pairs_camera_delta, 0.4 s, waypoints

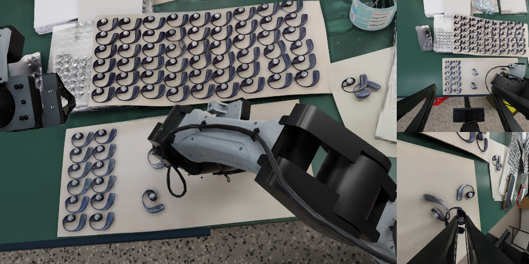R 125 38 720, 70 -1 72, 70 -22 -68, 16. L -236 -39 536, 17 -8 98, 98 -12 -18, 98. Camera 732, -20 -39 -90

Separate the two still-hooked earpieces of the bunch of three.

R: position x=-17 y=-11 z=-24 rotation rx=+17.8 ry=-7.1 rz=-11.3 grip=-5 | L: position x=+0 y=+0 z=+0
